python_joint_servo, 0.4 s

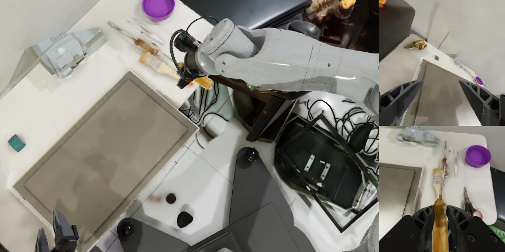R joints -21 -45 7 -92 100 50 -29, 521 -126 194, 40 21 -89, 47 -88 0, 23. L joints 140 -93 -118 -136 -55 28 -6, 308 311 233, 93 -1 -37, 23 -76 61, 74. Camera 163 42 1068, 24 -12 -96, -44 -90 0
right.servo_j([-0.375, -0.782, 0.120, -1.609, 1.748, 0.870, -0.507])
right.gripper.move(0.023)
left.servo_j([2.450, -1.617, -2.057, -2.369, -0.952, 0.485, -0.100])
left.gripper.move(0.074)

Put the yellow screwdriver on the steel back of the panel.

right.servo_j([-0.347, -0.837, 0.045, -1.754, 1.947, 0.764, -0.758])
right.gripper.move(0.000)
left.gripper.move(0.073)
